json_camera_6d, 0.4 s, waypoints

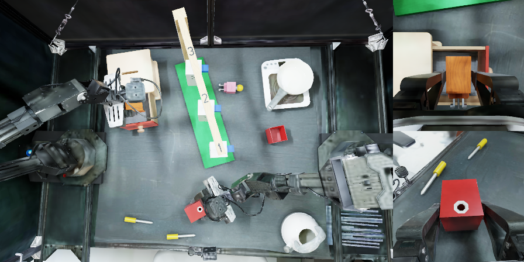R 3 264 788, -78 50 37, -48 -86 14, 49. L -200 -79 744, 37 6 93, 14 98 -12, 35. Camera 851, -5 -11 -99
{"right": {"position": [0.003, 0.264, 0.788], "rotation": [-0.389, 0.073, -0.918, -0.484, -0.865, 0.136], "gripper": 0.049}, "left": {"position": [-0.200, -0.079, 0.744], "rotation": [0.917, -0.177, -0.358, 0.143, 0.982, -0.121], "gripper": 0.035}}

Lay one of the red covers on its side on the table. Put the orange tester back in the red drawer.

{"right": {"position": [-0.005, 0.261, 0.797], "rotation": [-0.377, 0.057, -0.924, -0.476, -0.868, 0.141], "gripper": 0.039}, "left": {"position": [-0.200, -0.078, 0.744], "rotation": [0.917, -0.177, -0.358, 0.142, 0.982, -0.123], "gripper": 0.024}}
